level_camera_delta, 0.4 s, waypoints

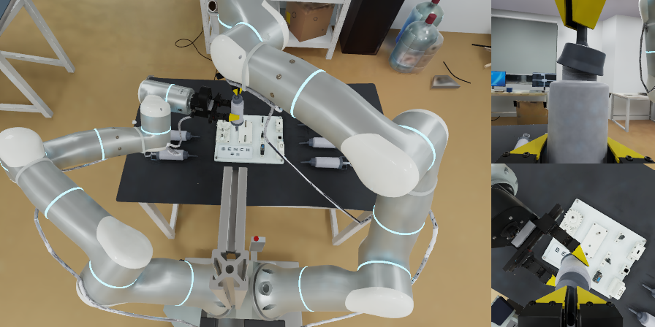R -11 680 664, -1 100 0, 88 1 47, 6. L -10 790 664, 98 1 -20, -20 0 -98, 43. Camera 1034, 2 87 49, 100 -3 0

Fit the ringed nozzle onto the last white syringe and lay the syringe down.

R499502502500499499494 L500499500499500501484
